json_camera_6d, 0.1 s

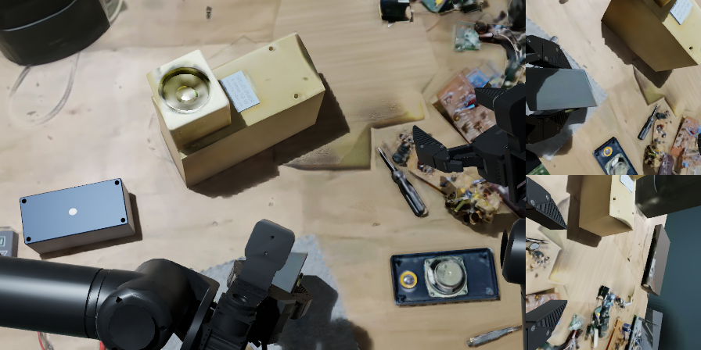R 267 -99 956, -40 -46 80, 85 -51 13, 108. L 16 152 909, 16 -5 99, 90 41 -13, 59. Camera 1054, 0 -28 -96
{"right": {"position": [0.267, -0.099, 0.956], "rotation": [-0.346, -0.728, -0.591, 0.848, -0.512, 0.134], "gripper": 0.108}, "left": {"position": [0.016, 0.152, 0.909], "rotation": [0.402, -0.909, -0.115, 0.901, 0.414, -0.127], "gripper": 0.059}}

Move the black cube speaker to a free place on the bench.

{"right": {"position": [0.216, -0.106, 0.940], "rotation": [-0.492, -0.644, -0.585, 0.717, -0.681, 0.146], "gripper": 0.108}, "left": {"position": [-0.017, 0.130, 0.885], "rotation": [0.366, -0.922, -0.124, 0.918, 0.380, -0.113], "gripper": 0.018}}
